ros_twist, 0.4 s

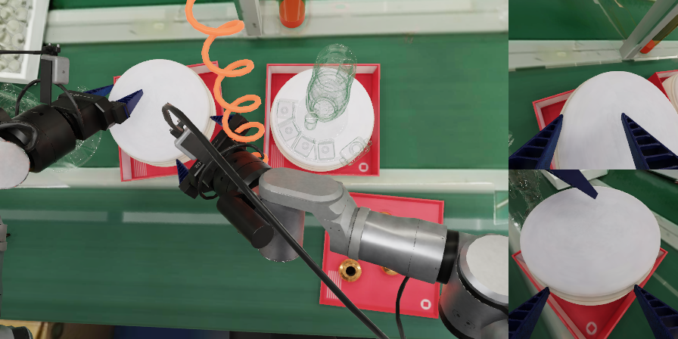R 448 196 114, 49 65 -58, 80 -60 1, 103. L 539 333 144, 66 -40 -64, -25 -92 32, 72. Camera 306 7 852, 12 10 -99, 2 -99 -10

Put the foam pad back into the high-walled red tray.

right_twist: {linear: {x: -0.010, y: -0.003, z: -0.019}, angular: {x: 0.00, y: 0.00, z: 0.00}}
right_gripper: {position: 0.103}
left_twist: {linear: {x: -0.010, y: -0.004, z: -0.020}, angular: {x: 0.00, y: 0.01, z: 0.01}}
left_gripper: {position: 0.071}
